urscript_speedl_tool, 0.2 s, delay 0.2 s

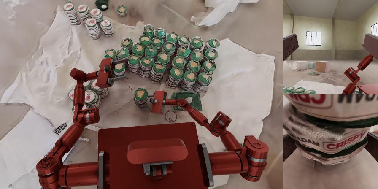R 1 1236 446, -85 49 18, 20 1 98, 86. L -90 790 471, 86 -51 -9, -11 0 -99, 94. Camera 1274, -1 92 38, 100 1 0

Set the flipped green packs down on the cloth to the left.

speedl(in_tool([0.252, 0.014, -0.143, 0.08, 0.04, -0.04]), a=5) # right
rq_move(76) # right
speedl(in_tool([0.000, 0.000, 0.000, 0.00, 0.00, 0.00]), a=5) # left
rq_move(0) # left
